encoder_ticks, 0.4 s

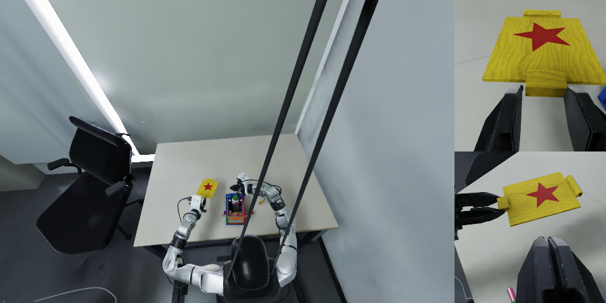R joints -87 -35 32 30 72 60 21, 394 26 236, 40 80 -45, 79 -55 -27, 0. L joints -38 72 -20 -7 -75 33 6, 389 188 158, 87 -29 -40, -33 -95 -2, 28. Camera -77 75 1094, 65 -4 -76, -9 -100 -2
1056,1649,2409,2384,2868,2731,2284,0,1620,2873,1821,1968,1190,2426,2121,28

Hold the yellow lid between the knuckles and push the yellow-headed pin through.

980,1754,2473,2653,2765,2587,2512,0,1474,2913,1763,2132,1298,2438,1711,12
